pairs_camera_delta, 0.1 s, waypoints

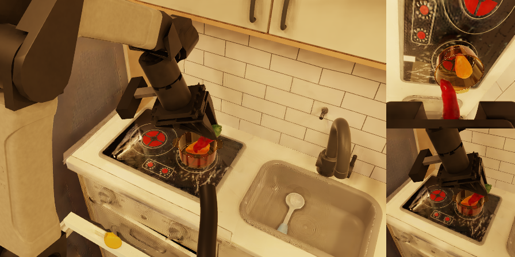R 40 5 727, 33 68 66, 22 -73 64, 19. Camera 667, 0 -74 -67

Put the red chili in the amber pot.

position x=-2 y=+3 z=+4 rotation rx=+0.1 ry=+0.2 rz=-0.5 grip=-19
